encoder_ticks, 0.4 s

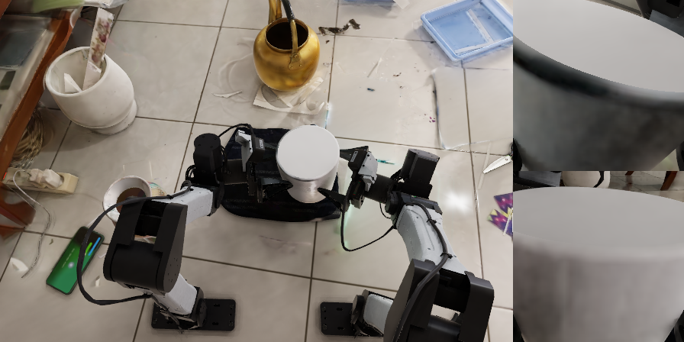R joints -16 81 37 -5 -74 -53, 308 -122 156, 44 87 -21, 90 -44 8, 98. L joints -9 100 38 42 73 1, 321 -14 148, 13 -99 -10, -94 -15 30, 98. Camera 0 -11 861, 40 8 -91, 3 -100 -7
1866,2971,2464,1991,1210,1445,98,1942,3184,2484,2525,2874,2062,98

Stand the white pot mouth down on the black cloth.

1895,2929,2416,2032,1161,1405,98,1909,3184,2464,2608,2930,2081,98
